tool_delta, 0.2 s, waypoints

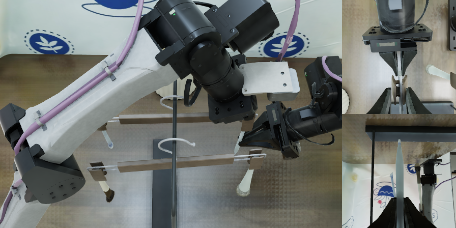R 146 640 294, -84 54 -5, 6 0 -100, 6. L 127 523 295, 49 87 1, 1 0 -100, 14. Camera 808, 0 88 48, 100 0 0

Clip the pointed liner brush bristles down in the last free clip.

R493500496501500501494 L500500500500500500486
